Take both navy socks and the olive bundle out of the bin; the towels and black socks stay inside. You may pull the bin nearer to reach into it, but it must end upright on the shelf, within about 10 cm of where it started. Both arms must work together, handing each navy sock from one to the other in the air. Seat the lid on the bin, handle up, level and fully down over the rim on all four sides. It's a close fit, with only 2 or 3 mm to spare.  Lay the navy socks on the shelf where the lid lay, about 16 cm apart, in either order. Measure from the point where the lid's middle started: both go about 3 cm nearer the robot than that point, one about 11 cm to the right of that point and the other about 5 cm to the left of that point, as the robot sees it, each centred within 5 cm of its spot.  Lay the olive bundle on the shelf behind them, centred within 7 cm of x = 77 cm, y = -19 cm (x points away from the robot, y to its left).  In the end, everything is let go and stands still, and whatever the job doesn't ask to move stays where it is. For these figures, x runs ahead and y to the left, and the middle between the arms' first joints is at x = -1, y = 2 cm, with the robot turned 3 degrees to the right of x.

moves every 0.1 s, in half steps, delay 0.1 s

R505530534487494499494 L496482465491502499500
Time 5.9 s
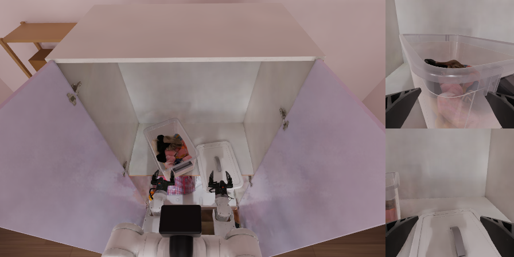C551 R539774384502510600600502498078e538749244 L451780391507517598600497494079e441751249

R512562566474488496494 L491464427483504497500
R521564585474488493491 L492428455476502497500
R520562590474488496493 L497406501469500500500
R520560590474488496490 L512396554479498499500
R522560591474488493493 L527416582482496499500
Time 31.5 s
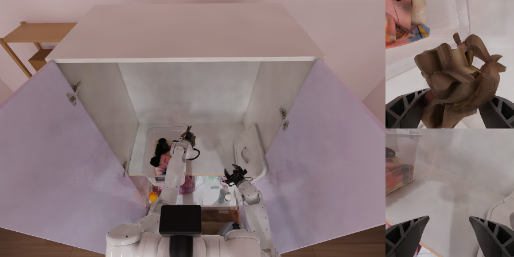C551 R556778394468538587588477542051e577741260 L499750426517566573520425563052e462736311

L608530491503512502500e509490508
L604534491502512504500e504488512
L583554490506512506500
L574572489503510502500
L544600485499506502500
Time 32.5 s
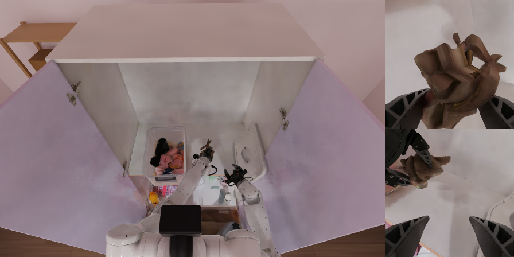C551 R556778394468538587588477542051e577741260 L525789421525562574530422555052e464737310

L483600485500504500500
L481594486499506502500
L481578489
L485562491
L492546493
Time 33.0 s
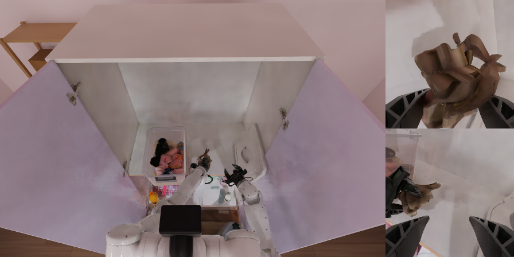C551 R556778394468538587588477542051e577741260 L521810418527563573532423555052e464736311

L495540492
L499520497
hold
L504492505
L502494504
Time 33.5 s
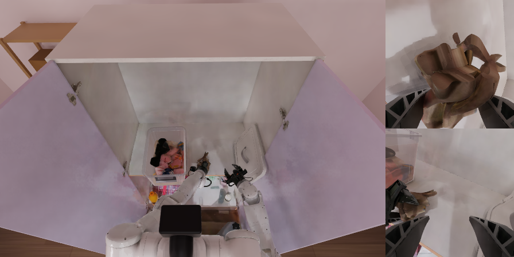C551 R556778394468538587588477542051e577741260 L520817416527563573533423555051e467732314

L502494504
L501496503
L502496501
hold
hold
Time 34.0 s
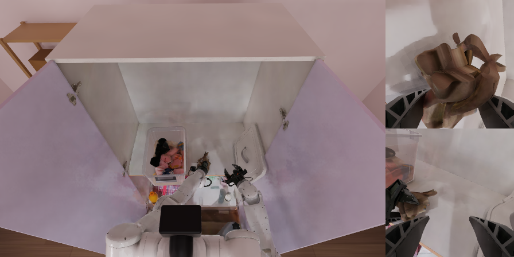C551 R556778394468538587588477542051e577741260 L520817416527563573532423555051e466732314

L500496504
L500496504
L501498503
hold
L501496503
L502494504
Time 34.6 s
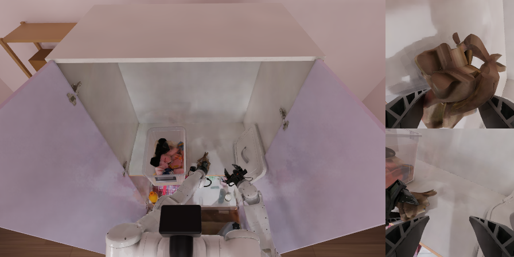C551 R556778394468538587588477542051e577741260 L520817416527563573532423555051e466732314

L503496502
hold
hold
L502496504
L502496504
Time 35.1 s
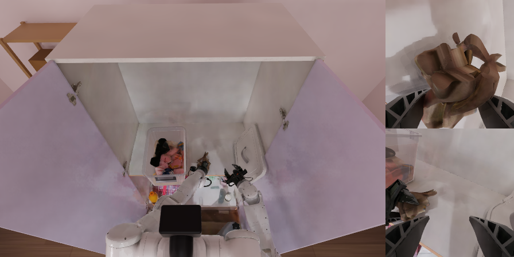C551 R556778394468538587588477542051e577741260 L520817416527563573532423555051e466732314

hold
hold
hold
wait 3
L501500498500500500524
L500500500500500500524
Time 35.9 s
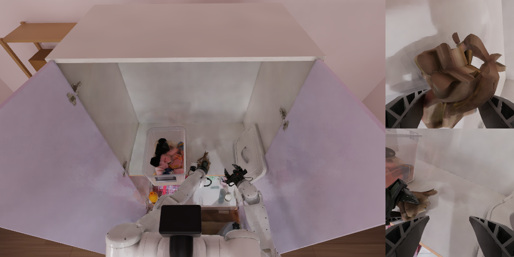C551 R556778394468538587588477542051e577741260 L520816417527563573532423555060e467732314

L498500499500500500515
hold
hold
L498504499
L498504499
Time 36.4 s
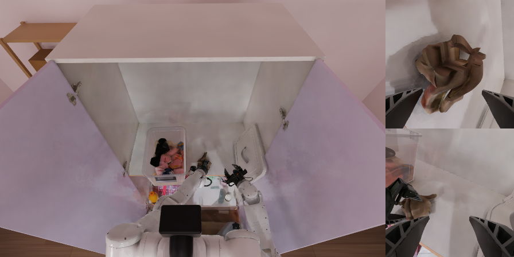C551 R556778394468538587588477542051e577741260 L520816417527563573532423555075e466733314

hold
hold
L501488491
L501478479
L499476474
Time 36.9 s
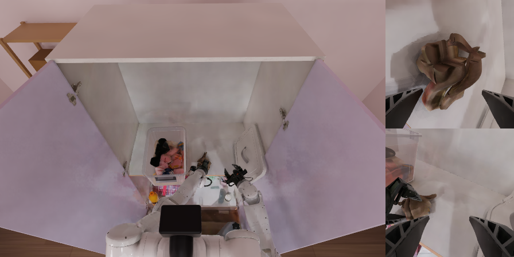C551 R556778394468538587588477542051e577741260 L521815415527563573532423555075e465735311

L499476474
L499484486
L499496495
L496502500
L496502500
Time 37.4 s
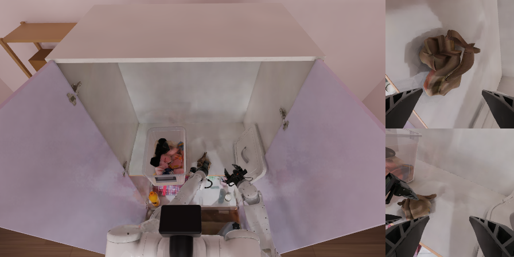C551 R556778394468538587588477542051e577741260 L521811412528563573531422555075e462742303

hold
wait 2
L509456508500498500492
L521410515500496500492
L531376521501500498488
L530378516498504496492
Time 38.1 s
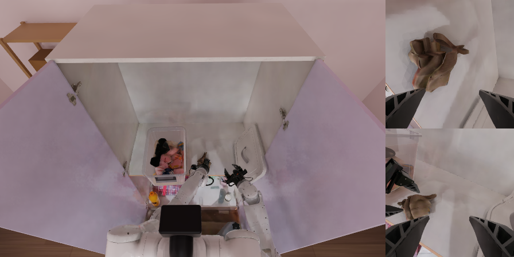C551 R556778394468538587588477542051e575743260 L523798413526565572532424557064e462741304

R466528505494512510500 L516376508492514498490
R430556511486526519500 L508376498484522500494
R399568511484528526493 L494374499479524499491
R400562514486526527493 L490374497478526498494e480462563
R405564515484526526494 L458390500475514499493e474460562
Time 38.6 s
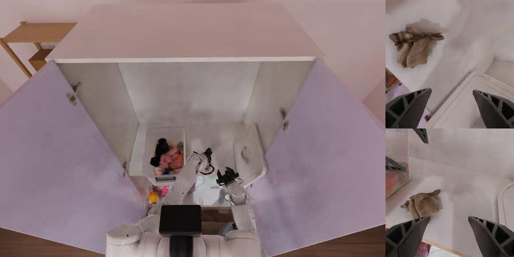C551 R544789395479543588596492527047e563748262 L525772411537575555542434562051e460738310

R404564516485528524500 L428404503475502503495
R402564515485528524500 L406442504475486503500
R400564514484526526500 L395472507476476504500
R411560516484528526495 L389494502476470504500
R420556519485528524495 L390494504478470505500e336444562
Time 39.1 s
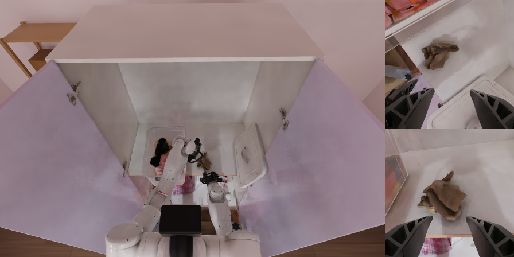C551 R520808399493553585599516498041e537752270 L504757409534587535533454582045e449728323

R444550522487530525500 L365504510481470516500e349426551
R464544525488532523500 L376502507479470515500
R479540531488530521500 L385506505478470513500
R481536535489526519500 L389508502479470511500
R503516542494516510500 L402522496478470510500
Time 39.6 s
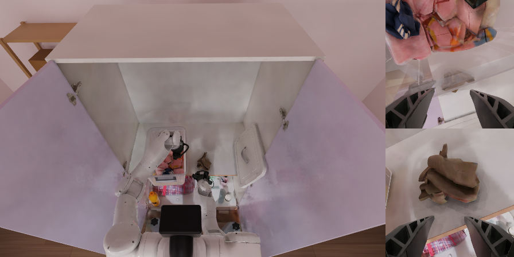C551 R513820403504562579591531472038e523749281 L477758409518596524515473595045e422714332

R517500545498504503500e522488553 L416534491478470510500
R530492546e534492549 L435552484476470509500
R537494546 L447564479476470509500
R535494547 L459574475476470509500
R533494546 L467578473476470509500
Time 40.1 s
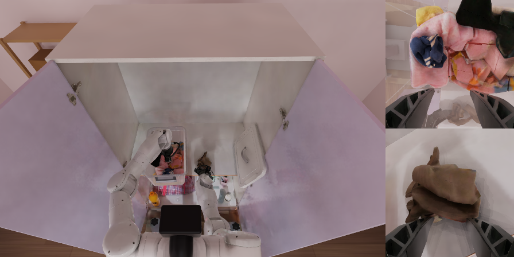C551 R518822414505564577589533467038e526745296 L458772405505600504486496599045e418708333

R536494545 L468582471474470508500
R534494544 L467582470475468506500
R536492545 L481548481486480503500
R535492547 L494516494495494501500
R524492531 Le500490504
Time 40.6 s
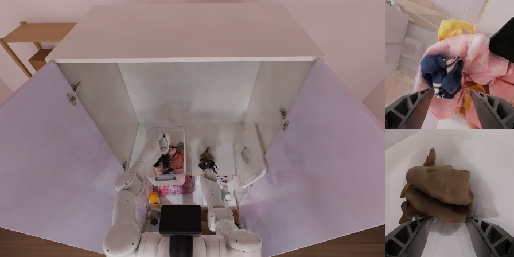C551 R525822424505563577589533467038e530739307 L452787400501599489467510594045e423710334

R510492515 Le496490502
R502498504 L496498502
hold
hold
hold
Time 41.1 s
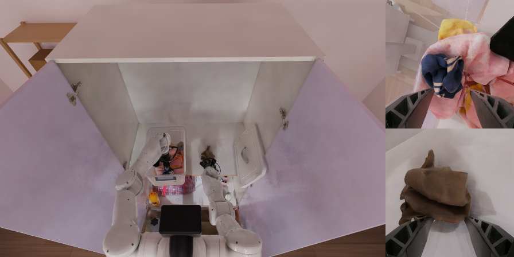C551 R527821426505563577589533467038e531738307 L452787400501599489467510594045e424710334

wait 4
R497476477 L500526500
R496454456 L499552497
R497444440506490494500 L502560489498500499495
R495444439509482489500 L502554489498500499495
R505444454510476483500 L502544492
R506446466511470481500 L502538492
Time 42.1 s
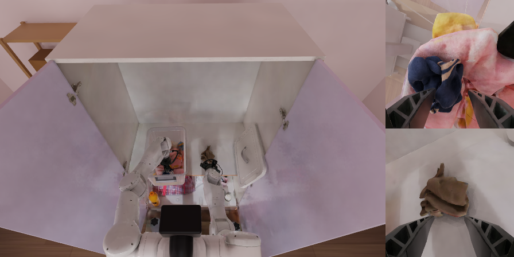C551 R526806416500559581594528479038e534748289 L452799399500599490467510594041e427713334

R511446474512470479506 L503520495500500500460
R514446473513470478506 L503508495500500500460
R509444473513468478506 L501502498500500500475
R511446474513470478500 L499504497498500499479
R509444477515470479500 L500464504498500499479
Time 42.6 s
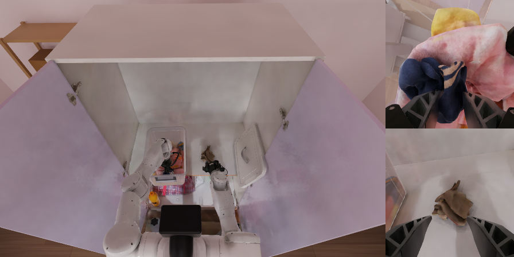C551 R529790411487549586599511509046e548751279 L452801399500600490467510594022e428713334

R506444478515470479500 L502426513500500500479
R504442482516472477500 L503404525507508500490
R499440486516472477500 L509406524508516498490
R495440490518472478500 L514424523512524496490
R494438494520472479500 L520438521516532496490
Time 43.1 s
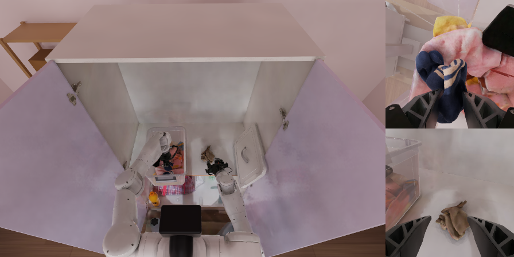C551 R529776407473540587594491533046e563748275 L453783402502600493474507596022e423708335

R493438496520472479500 L520446517518534494490
R494434499521474477500 L523444521518534494490
R492434498521474477500 L523446521518534494490
R490434497521474477500 L525444520518534494490
R492436498521474477500 L524446519518532494490
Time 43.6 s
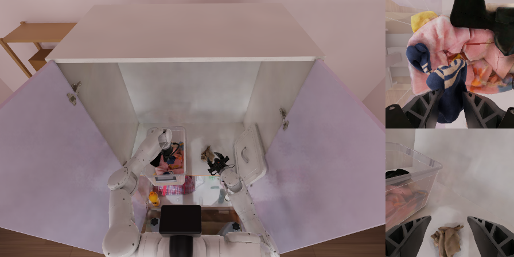C551 R526760406459531585580467551046e575742276 L459769407506600507505492600022e417704335

R489436498520474479500 L528446519519532493490
R496460500512484488500 L541454520519534493490
R500484500505496496500 L553460521518534494490
L575472520516534493490
L588478521516534493490
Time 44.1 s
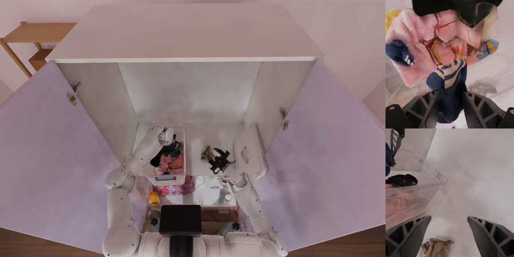C551 R525750406450527582568453557046e582737278 L469758413516597520534476591022e417702335

R498504499 L599488522518532494490
R498504499 L602492525518532494490
R498502499 L604496521516534496490
L603494523516532496490
L603494523516532496490
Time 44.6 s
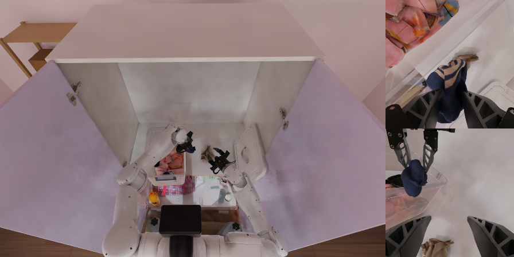C551 R525750406450527582568453556046e582737278 L498754419530591529559458569022e431700339

L603496523516532496490
L558498512508518498490
L514502504
L493502503
hold
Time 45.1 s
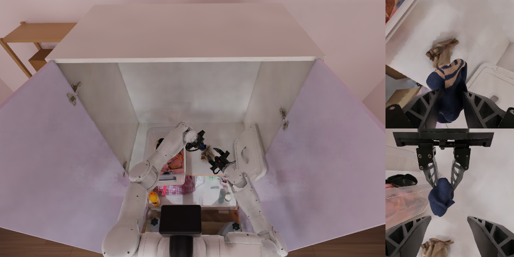C551 R525750406450527582568453556046e581737280 L511754422536588530567453557022e442698340

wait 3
R479510520500500500507
R462520540500500500507
R455518547500498500506
R461512549
R469508544
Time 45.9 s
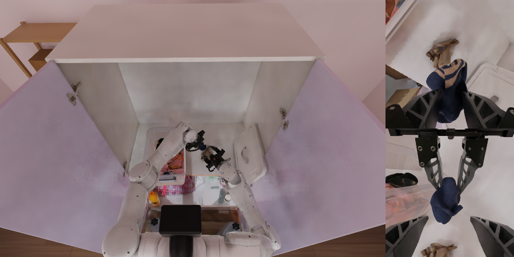C551 R518755414450528582567453557054e576739286 L511753422536588530567453557022e442698340

R473506540
R487500525502500501460
R497496510502500501460
R501496503502500501460
R494498499500498500477 L503498502
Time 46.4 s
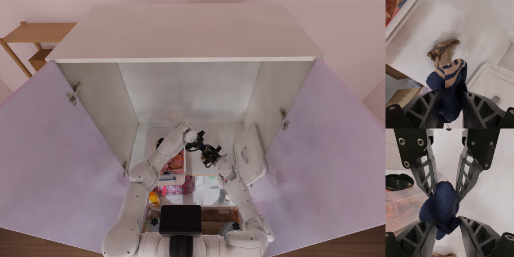C551 R515756419451527583568452556021e572740291 L511754422536588530568453557021e442698340

R494500499500498500480 L503498502
R492500498500498500480 L503498502
R492500498500498500480
R492500498
R492500498
R492500498
R492500498
R493500496
R495500497
R494500499
R494500499
R493500496
R493500496
R493500496
R493500496
R493500496
R493500496 L502498501500500500529
R493500496 L502498501500500500529
R495500497 L500500500500500500523
L497504498500500500505
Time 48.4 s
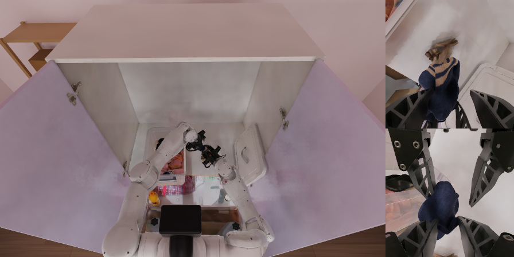C551 R514756419450527582567452557020e572740291 L512753422536588531567452556049e442698340

R505498503 L495504497
R503500502 L494504499
R503500502 L494506499
R503500502 L494506499
R503500502 L494504499
R503500502 L474476484498504503500
L453446469497508505500
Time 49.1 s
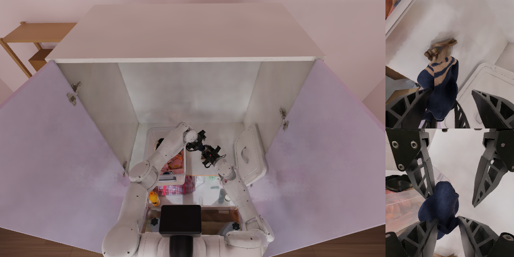C551 R514756419450527582567452557020e571740290 L511752421537588530568453556050e439698340

R511518493492514509490 L436462466497518510505
R522538483483526516490 L432496466496530514505
R518552474480528518490 L427520465495534516507
R518550474480528518490 L428524468494532517505
R516554474482528517490 L428528468494532517507
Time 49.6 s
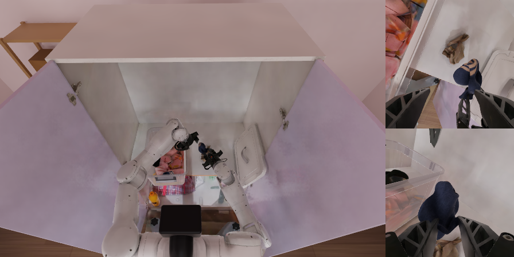C551 R519764415464533587582468547020e566744285 L495748412533592518585462537058e427697339

R513558475482528517490 L429526466494534517505
R503572476481530516490 L426526467494532517507
R499578478482532515490 L428526468494532517505
R492590479482532515490 L426526467494534517507
R491592480482532515490 L426526467497534517505
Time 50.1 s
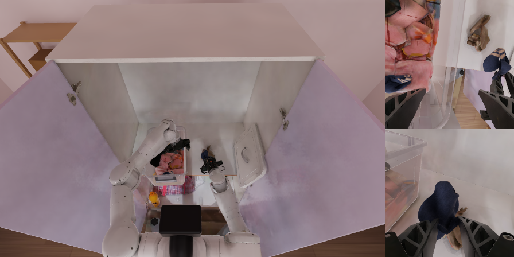C551 R522782411484543589596485524020e553750279 L478753404524597505597475509069e419695337

R486594480480532514490 L428528468497532517506e461480491
R488592481482532515490 L429532466494532517500e463472492
R487594487484528514490 L427548470495534520505
R488596493487526511490 L433568471496534518500
R490582501490520508490 L420596475495534523500e565346516
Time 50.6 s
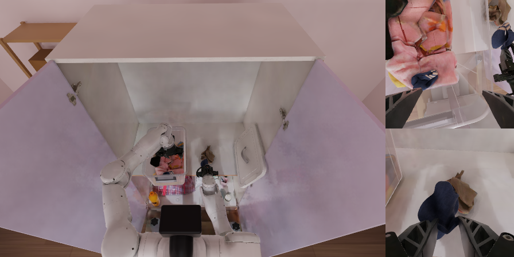C551 R521804407502554584600497500020e538752279 L469760398517599498597483485077e414688337

R487570506493514508490 L396620479495534527500e566412514
R496538507496508502490 L379638480494534529500e553478513
R498508503 L389642482495532527500e541528513
R502496504 L430592484494518517500
L475536487496504507500
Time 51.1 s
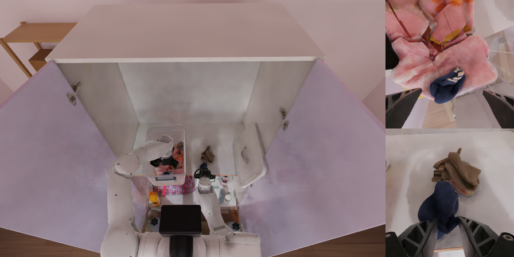C551 R519815408507557582600500492020e532750284 L455788392501600492592496460077e424678340

L491502504
L495502501
L495502501
L493502500
L493502500
L493502500
L493502500
L493502500
L493502500
L496502500
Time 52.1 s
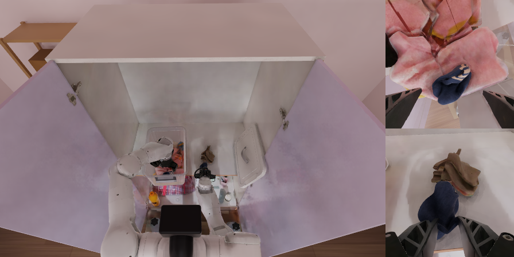C551 R519815408507557582600500492020e532750285 L454788393500600493592497460077e426681340

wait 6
R509500520 L496526495493498500500
R517500538 L493552489484498500500
R521494550 L488560488486500501500
R521494550 L482554496492500505500
R521494550500498500490 L490548494
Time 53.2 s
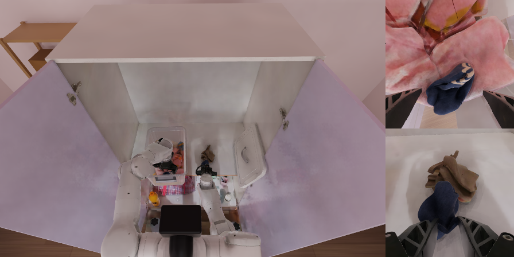C551 R522816415507557582600500491020e533748291 L453797391502599484592492461077e434685341

R521496550 L498542492
R522494553 L502522497e523518497
R522494553 L503506499e523504500
R520494552 L497496505
R521494550500498500490 L500496504
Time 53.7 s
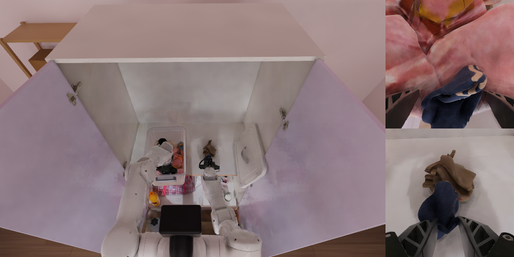C551 R529816428507557582600500492020e534740306 L452804389501599483592493462077e440691341

R511494532 L505496503498500499460
R500490516 L505498503498500499460
R492498502 L503500502500500500460
R491500499 L503500499500500500460
R492500498 L503498499500500500464
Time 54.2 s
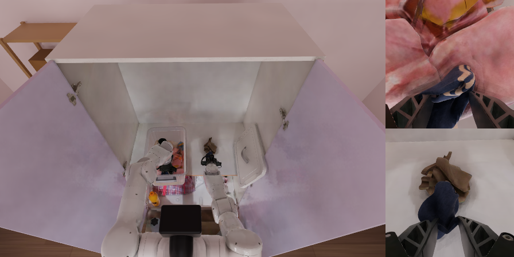C551 R531815432506557582600499493020e535734314 L452804390501598483592492462037e440691341

R492500498 L503498499500500500464
R494504499 L503498499500500500464
R497504498
R493500500
R493500500
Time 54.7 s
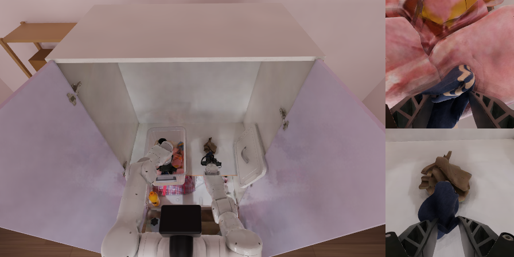C551 R531815432506557582600499493020e535734314 L452804390501598482592493462037e440691341

R494502499
R493500500
R493500500
R493500500
R491500499
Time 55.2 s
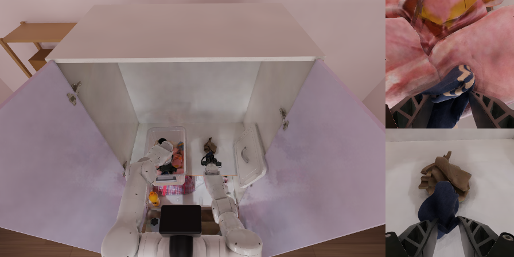C551 R531815432506557582600499493020e535734314 L452803390501598483592492462037e440691341

R491500499
R491500499
R492500498
R492500498
R494502499
R497504498
R494502499
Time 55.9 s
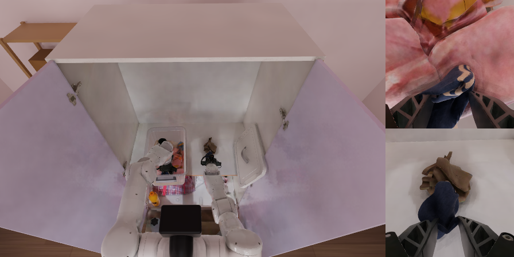C551 R531815432506557582600499493020e535735313 L452803390501598483592492462037e440691341

R493500500
R493500500
R500498469512496503490 L500466507
R505496438525492501490 L500432516
R519520404524492498490 L499414525
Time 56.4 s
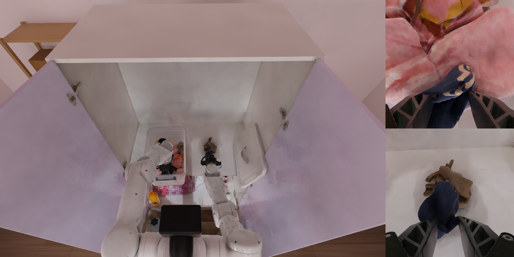C551 R531811429504548588600501495020e537740305 L453797391502598482592492462037e442686341

R515522402524492498490 L495414523502498501490
R510526417519494500490 L497424520502484501490
R507536427512494500490 L499432521503472499490
R503536448 L492448516503468502490
R501534463 L491458515505466503490e520458491
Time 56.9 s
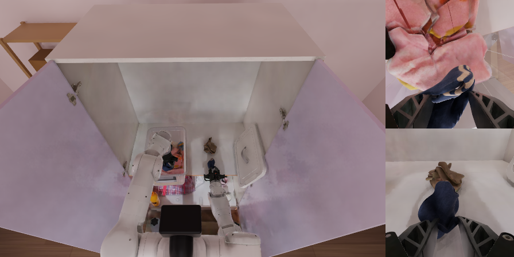C551 R534816412500534594600500500020e542750286 L457780395508598484596488476036e449674340

R497520482 L495462511507468497490e400448503
R496510491 L509476505499478495490
R497502498 L529464510501472487490e267572494
R497502498 L538468511500478488490e313610487
R497502498500500500533 L526452518503464488490e334640476
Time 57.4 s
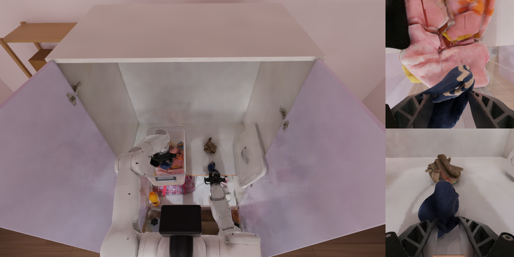C551 R535819409500534594600500500020e542750284 L456777395508599488599491493036e434671340

R497502498500500500533 L510426534507450488490e361640467
R495502497497500501525 L497412540507440488490e388610465
R495502497497498501506 L484408537507432488490e411582465
R495480469 L487416529506434487490e434552469
R497462440 L503438518504448486490e460524481
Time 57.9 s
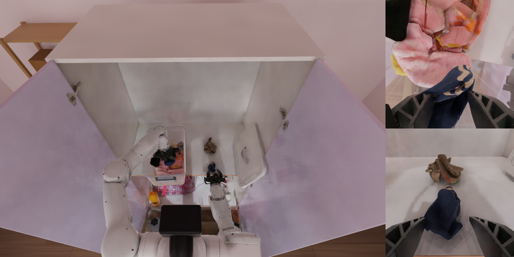C551 R534817408500534594600500500051e543751282 L461767400516599497595485526035e414689336

R493442438502494497500 L519458511505462489490
R492428451503488495500 L517466510504464493490
R488410474502482492500 L528470515504464493490
R484404488503478490500 L541470520504464493490e512522503
R482396499506478490500 L568478527504464493490e539532512
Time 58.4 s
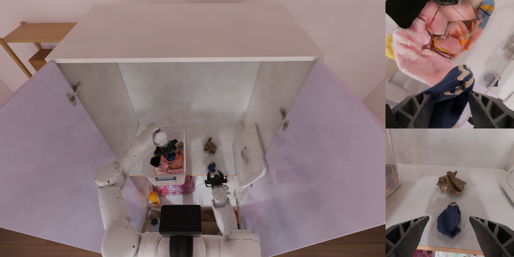C551 R532796399491533594599495512051e551752265 L466755405522597510575476562035e411692335

R482398499507480488500 L592488530503466490490
R474398501512482488500 L603496535504468493490
R469400500513484489500 L602500541503468495490
R462402500518488490505 L604500540503472495490e606520518
R457402502521490489505 L602502541505470496490e613518510
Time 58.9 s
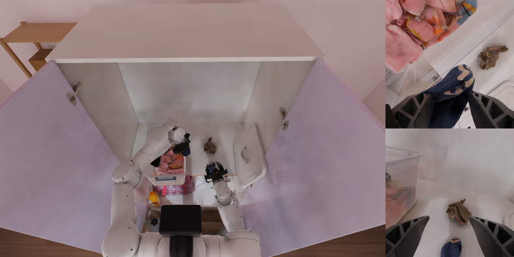C551 R527773399481525595596483524052e559750263 L489753413523595520554470579035e426695339

R450406502523490488506 L609506533500468493490
R450404505525492490500 L604502537501470494490
R468444502515496495500e491502504 L557498525502482497490
R487482499 L512500507
R494500499 L489504507
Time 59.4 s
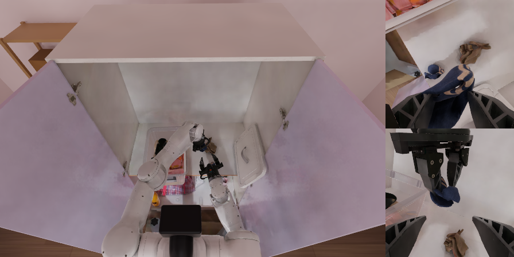C551 R519754400477511597592471525059e559750264 L512754420523594526536467587035e452694340

R497502498 L495502504
R497502498 L495502504
R497502498 L495502504
R497502498 L495502504
R497502498 L495502504
L495502504
L495502504
L499500502
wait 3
R488504528
R477508556
